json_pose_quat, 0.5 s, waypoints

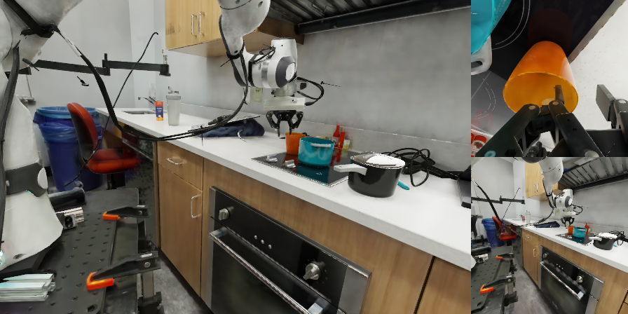R 746 312 82, 30 24 -92, -77 64 -8, 41. Camera 214 -458 229, 37 89 -27, 93 -37 6
{"arm": {"position": [0.746, 0.312, 0.082], "rotation": [0.191, -0.423, 0.885, 0.044], "gripper": 0.041}}

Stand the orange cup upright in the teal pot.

{"arm": {"position": [0.753, 0.312, 0.082], "rotation": [0.205, -0.423, 0.882, 0.027], "gripper": 0.040}}
